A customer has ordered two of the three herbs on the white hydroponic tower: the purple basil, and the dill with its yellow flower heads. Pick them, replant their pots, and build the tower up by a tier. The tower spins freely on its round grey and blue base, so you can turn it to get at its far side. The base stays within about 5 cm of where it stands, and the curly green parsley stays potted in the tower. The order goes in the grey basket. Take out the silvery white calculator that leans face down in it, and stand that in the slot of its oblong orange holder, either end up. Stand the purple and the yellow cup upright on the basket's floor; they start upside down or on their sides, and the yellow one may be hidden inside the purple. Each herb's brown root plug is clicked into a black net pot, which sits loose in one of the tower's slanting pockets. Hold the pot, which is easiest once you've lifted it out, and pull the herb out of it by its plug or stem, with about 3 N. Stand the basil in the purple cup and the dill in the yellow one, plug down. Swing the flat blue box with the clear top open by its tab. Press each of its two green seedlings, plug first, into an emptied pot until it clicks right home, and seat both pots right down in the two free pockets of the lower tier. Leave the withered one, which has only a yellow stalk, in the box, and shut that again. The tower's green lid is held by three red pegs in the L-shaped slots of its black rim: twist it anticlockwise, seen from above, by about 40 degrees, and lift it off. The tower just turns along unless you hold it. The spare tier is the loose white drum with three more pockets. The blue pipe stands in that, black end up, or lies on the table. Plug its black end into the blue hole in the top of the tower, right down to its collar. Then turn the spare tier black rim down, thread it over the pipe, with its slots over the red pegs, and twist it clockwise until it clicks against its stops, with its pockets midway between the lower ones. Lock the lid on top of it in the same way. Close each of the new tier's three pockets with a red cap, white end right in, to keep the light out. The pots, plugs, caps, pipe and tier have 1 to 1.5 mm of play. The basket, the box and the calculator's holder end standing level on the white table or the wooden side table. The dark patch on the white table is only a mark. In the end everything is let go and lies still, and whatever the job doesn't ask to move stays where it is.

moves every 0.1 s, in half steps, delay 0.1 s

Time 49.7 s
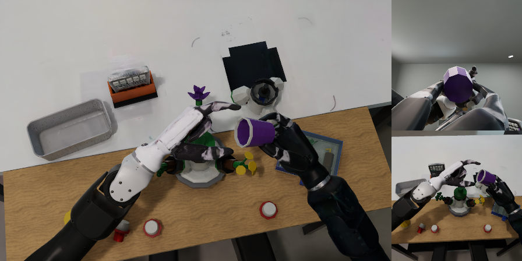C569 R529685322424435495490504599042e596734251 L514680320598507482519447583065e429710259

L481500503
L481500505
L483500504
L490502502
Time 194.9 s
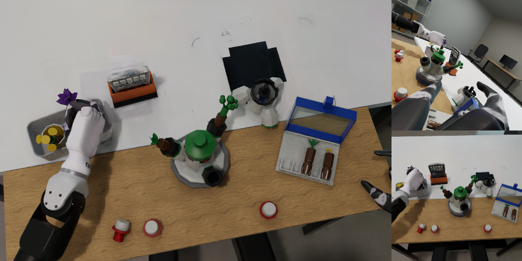C569 R580697308409501540535451580053e641705217 L432719349437523574574493566014e415713242

R495494495 L501544496
R495494493 L500536498
R495494493 L500530498
R495494495 L500528498
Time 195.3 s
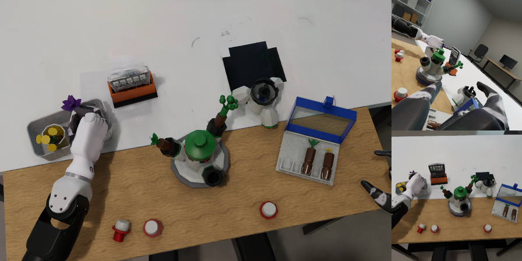C569 R580697308409501540535451580053e641705217 L432724349437524574574493566014e416715241

R497494495 L500524498
R495494495 L500518498
R495494495 L500516498
R495494495 L500518498
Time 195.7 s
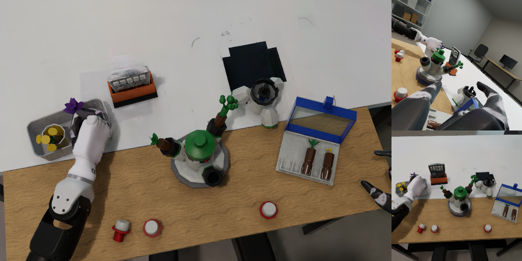C569 R580697308409501540535451580053e641705217 L432727349437524574574493566014e418716241

R497494495 L498520498
R497494495 L498518498
R497496495 L498512498e511514496
R497496495 L500506498e509512495
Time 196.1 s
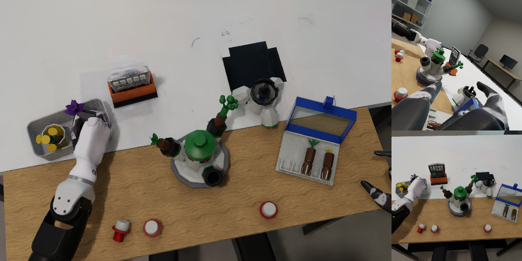C569 R580697308409501540535451580053e641705217 L432729349437523574575493566014e419717241

R497496495 L500506498
R497494495 L498506498
R497494495 L496504499
R496496497 L496504497
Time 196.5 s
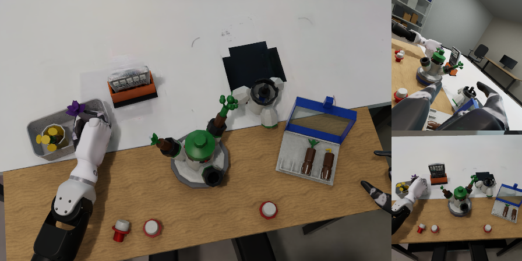C569 R580696308408501540535451580053e641705218 L432730349437524574575493566014e419718240

L498502498
L498504500
L496504499
L496504499
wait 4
R492496527504496486481 L498502498498498498522
R486490557504494474481 L500502498498498498522
R489484559506496475491 L500502500500500500515
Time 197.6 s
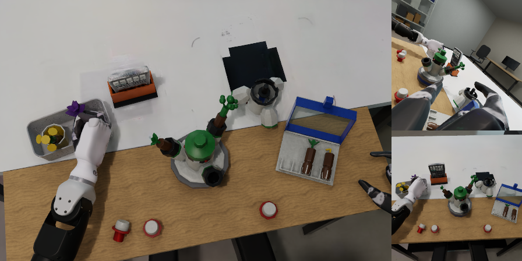C569 R578697311407507537529449581037e641705221 L432730349437524573574493567025e419719240

R488482553510492471500e499492561 L515492482498500500505
R486496553509490465500e497490560 L528480464
R490502551508492463500 L533466454499500496500
R488504543510490461500 L521462453499500496500
